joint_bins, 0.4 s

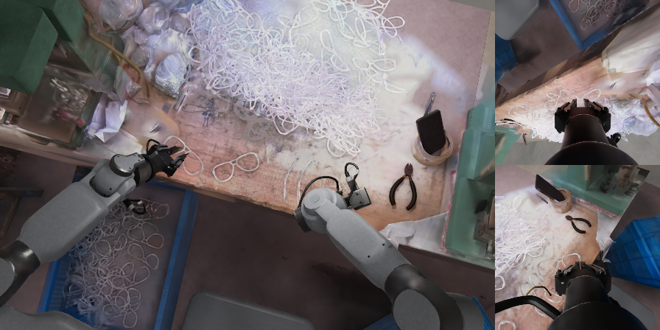R joints 70 77 -115 100 -147 24 53, 515 -158 64, 27 -30 -92, -79 -61 -3, 3. L joints 103 21 -52 -103 84 -24 -8, 550 317 58, 56 -31 -77, 49 87 0, 20. Camera 194 47 1471, 25 6 -97, 27 -96 1

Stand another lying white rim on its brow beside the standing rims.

124 99 137 108 153 102 139 0 128 128 128 128 128 128 128 29
